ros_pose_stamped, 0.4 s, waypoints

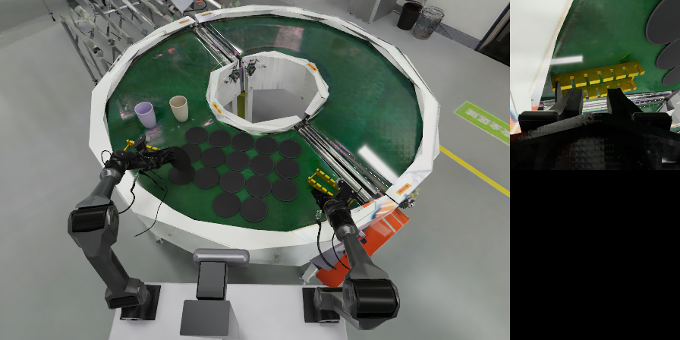R 305 -330 138, 54 -15 -83, 63 73 27, 24. L 479 255 156, 56 -51 -66, -9 75 -66, 4. Camera -147 -47 1011, 56 -2 -83, 1 -100 3
right_pose: {position: {x: 0.3047, y: -0.3303, z: 0.1382}, orientation: {x: 0.366, y: 0.883, z: 0.033, w: 0.291}}
right_gripper: {position: 0.0242}
left_pose: {position: {x: 0.4786, y: 0.2550, z: 0.1556}, orientation: {x: -0.142, y: 0.899, z: -0.325, w: 0.258}}
left_gripper: {position: 0.0044}

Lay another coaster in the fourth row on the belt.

right_pose: {position: {x: 0.3208, y: -0.4093, z: 0.1378}, orientation: {x: 0.372, y: 0.850, z: -0.086, w: 0.363}}
right_gripper: {position: 0.0237}
left_pose: {position: {x: 0.3874, y: 0.1859, z: 0.1162}, orientation: {x: -0.268, y: 0.886, z: -0.356, w: 0.128}}
left_gripper: {position: 0.0000}
